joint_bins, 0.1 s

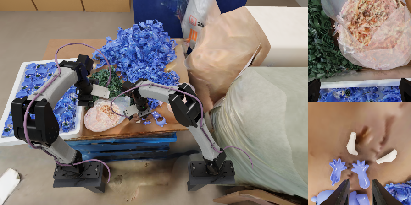R joints 49 133 105 -65 3 -63, 287 12 489, 1 -8 -100, 93 38 -2, 24. L joints -9 92 76 -66 0 86, 314 260 612, 15 -2 -99, -99 8 -15, 88. Camera -192 -11 1335, 55 -3 -83, -2 -100 3

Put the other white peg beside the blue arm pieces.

121 120 116 132 125 123 118 128 128 128 128 128 128 254
